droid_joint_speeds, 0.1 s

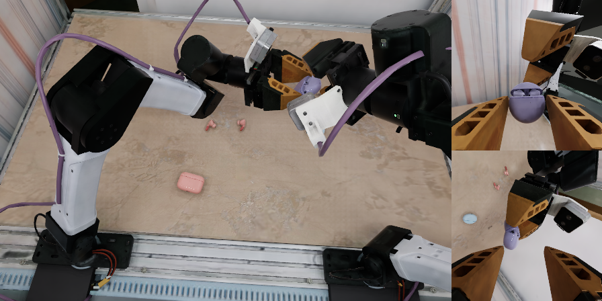R joints 40 57 68 -46 9 -105, 247 -131 319, 72 40 -57, 29 57 77, 59. L joints -39 120 69 86 70 -40, 258 -109 279, -37 -91 19, -92 39 9, 49. Camera -125 8 716, 48 1 -87, 6 -100 2

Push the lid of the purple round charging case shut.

[0.01, -0.02, -0.03, 0.01, 0.01, 0.01, 0.36, 0.00, 0.00, 0.00, 0.00, 0.00, 0.00, 0.51]
